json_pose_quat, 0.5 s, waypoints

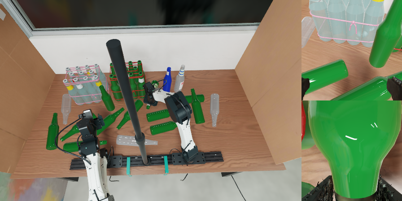R 427 -31 33, 39 13 -91, -26 -94 -24, 42. L 215 319 211, 86 28 -43, 30 -95 -1, 90. Camera -200 -23 1008, 55 -1 -84, -4 -100 -1
{"right": {"position": [0.427, -0.031, 0.033], "rotation": [0.095, -0.966, 0.153, -0.186], "gripper": 0.042}, "left": {"position": [0.215, 0.319, 0.211], "rotation": [0.087, -0.835, -0.126, -0.528], "gripper": 0.090}}

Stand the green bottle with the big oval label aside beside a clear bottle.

{"right": {"position": [0.424, -0.030, 0.069], "rotation": [0.094, -0.966, 0.155, -0.185], "gripper": 0.000}, "left": {"position": [0.215, 0.319, 0.212], "rotation": [0.085, -0.835, -0.126, -0.528], "gripper": 0.091}}
